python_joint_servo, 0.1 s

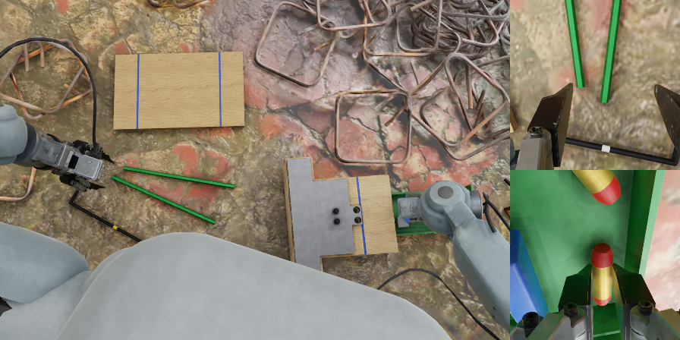R joints -46 43 -29 83 -55 -26 -53, 387 -370 27, 28 -29 -92, 91 38 16, 13. L joints 56 0 38 -101 -9 -7 25, 182 390 135, 5 -34 -94, -100 -1 -5, 55. Camera 108 20 1174, 18 6 -98, 31 -95 0
right.servo_j([-0.806, 0.758, -0.515, 1.448, -0.958, -0.447, -0.927])
right.gripper.move(0.013)
left.servo_j([0.973, 0.006, 0.655, -1.759, -0.149, -0.115, 0.445])
left.gripper.move(0.055)

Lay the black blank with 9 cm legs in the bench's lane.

right.gripper.move(0.000)
left.servo_j([0.984, 0.078, 0.737, -1.846, -0.065, -0.169, 0.487])
